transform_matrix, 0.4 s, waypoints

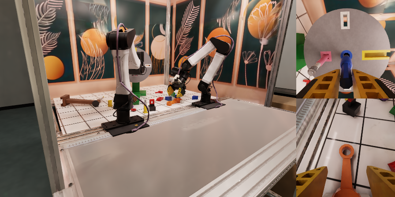R 124 -127 62, -14 70 -70, 98 21 1, 59. L 343 51 245, 95 -31 0, -1 -4 100, 16. Camera -667 608 328, 80 -54 -26, -55 -83 0
right matrix: -0.153 0.978 -0.143 0.124 0.686 0.209 0.697 -0.127 0.711 0.008 -0.703 0.062; gripper: 0.059
left matrix: 0.310 -0.010 0.951 0.343 0.950 -0.035 -0.310 0.051 0.037 0.999 -0.001 0.245; gripper: 0.016

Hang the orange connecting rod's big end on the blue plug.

right matrix: -0.157 0.977 -0.142 0.124 0.685 0.211 0.697 -0.127 0.711 0.012 -0.703 0.061; gripper: 0.061
left matrix: 0.306 -0.010 0.952 0.354 0.951 -0.031 -0.306 0.046 0.033 0.999 0.000 0.245; gripper: 0.001
